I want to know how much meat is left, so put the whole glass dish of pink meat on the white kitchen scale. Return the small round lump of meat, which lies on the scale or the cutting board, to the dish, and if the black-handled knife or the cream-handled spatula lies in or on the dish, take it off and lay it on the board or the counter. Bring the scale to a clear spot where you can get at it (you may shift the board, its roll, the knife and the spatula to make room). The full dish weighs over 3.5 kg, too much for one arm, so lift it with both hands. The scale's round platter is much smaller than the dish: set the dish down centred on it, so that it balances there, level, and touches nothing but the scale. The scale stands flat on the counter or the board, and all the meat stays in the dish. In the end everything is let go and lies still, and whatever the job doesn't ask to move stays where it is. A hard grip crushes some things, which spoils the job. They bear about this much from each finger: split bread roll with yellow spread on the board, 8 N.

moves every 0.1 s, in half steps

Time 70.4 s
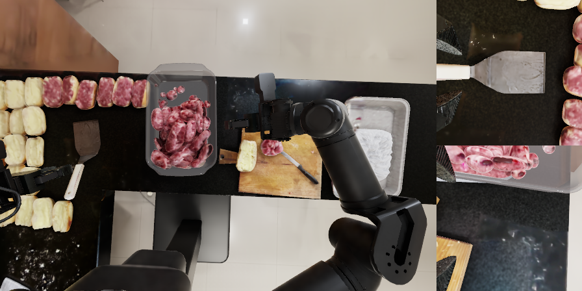C587 R520675277470594514595528517095e571595205 L364667239497597524599500514051e320590160

R597536443506482479500e538490440
R599532439508482477500e535488437
R596526439505482477500e532488434
R590522439504484479500e527488440
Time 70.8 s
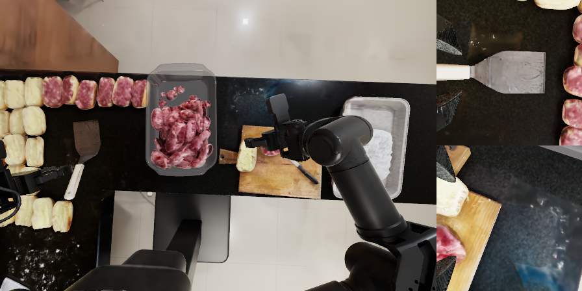C587 R540681266484597516594511531095e577592193 L364667239497597524599500514051e320590160

R579514448502486480500e521488446
R567510453501490484500e516490454
R547506465500492489500e512492464
R530504477498496493500e506496479
